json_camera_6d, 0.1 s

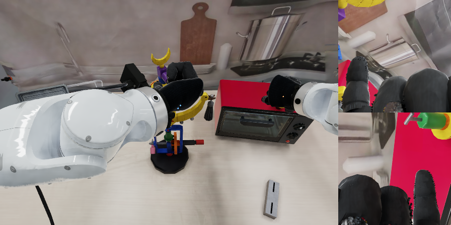R 360 -35 591, 49 36 79, 48 65 -59, 40, tips -15 -129 196, -7 -185 193, -4 -127 90, 6 -125 86, 10 -127 69. L 3 -78 431, -30 -48 82, 94 -27 19, 36, tips -31 135 191, -24 176 184, -11 134 94, -1 132 80, 10 126 67. Camera 697, -3 -69 -72
{"right": {"position": [0.360, -0.035, 0.591], "rotation": [0.726, -0.672, -0.148, 0.478, 0.647, -0.594], "gripper": 0.040, "thumb": [-0.015, -0.129, 0.196], "index": [-0.007, -0.185, 0.193], "middle": [-0.004, -0.127, 0.090], "ring": [0.006, -0.125, 0.086], "little": [0.010, -0.127, 0.069]}, "left": {"position": [0.003, -0.078, 0.431], "rotation": [-0.135, -0.836, -0.532, 0.943, -0.273, 0.190], "gripper": 0.036, "thumb": [-0.031, 0.135, 0.191], "index": [-0.024, 0.176, 0.184], "middle": [-0.011, 0.134, 0.094], "ring": [-0.001, 0.132, 0.080], "little": [0.010, 0.126, 0.067]}}

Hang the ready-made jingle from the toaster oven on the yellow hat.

{"right": {"position": [0.364, -0.032, 0.594], "rotation": [0.704, -0.689, -0.172, 0.478, 0.639, -0.603], "gripper": 0.039, "thumb": [-0.015, -0.129, 0.196], "index": [-0.007, -0.185, 0.193], "middle": [-0.004, -0.127, 0.090], "ring": [0.006, -0.125, 0.086], "little": [0.010, -0.127, 0.069]}, "left": {"position": [0.002, -0.079, 0.433], "rotation": [-0.134, -0.836, -0.532, 0.943, -0.273, 0.192], "gripper": 0.038, "thumb": [-0.031, 0.135, 0.191], "index": [-0.024, 0.176, 0.184], "middle": [-0.011, 0.134, 0.094], "ring": [-0.001, 0.132, 0.079], "little": [0.010, 0.126, 0.067]}}
